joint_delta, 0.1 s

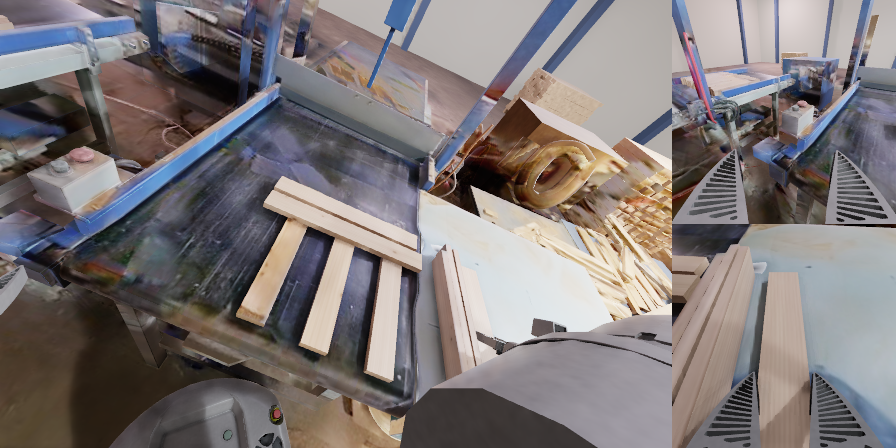R joints -107 -8 71 -113 28 -48 35, 88 -720 21, 53 -32 -79, -52 -85 0, 69. L joints 128 -3 -8 -164 -5 17 -7, 350 253 194, 93 -2 -38, -2 -100 0, 119. Base. Head -29 51. Camera 68 -4 613, 54 -48 -69, -35 -87 33

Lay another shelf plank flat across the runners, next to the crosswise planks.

R495500517482509478501459 B500500500 E500500
